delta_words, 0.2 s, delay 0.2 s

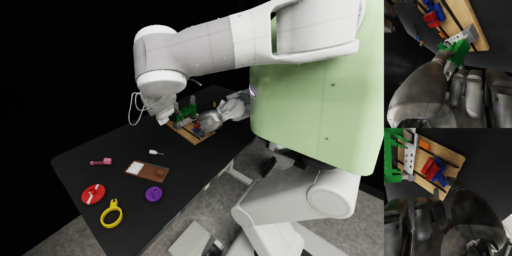R 53 515 710, -23 70 67, 94 -1 33, 35, tips -47 -75 198, -46 -119 199, -24 -79 96, -4 -83 91, 16 -88 80. L -84 455 782, 41 84 36, -68 2 74, 30, tips -44 75 197, -44 115 197, -25 76 99, -5 79 94, 14 82 85. Camera 564, 0 57 82, 100 0 0

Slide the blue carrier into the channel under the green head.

R right 2 down 8 near 1 tipnear 1 close 1 L tipaway 0 close 30t500499500i500500500r500500500
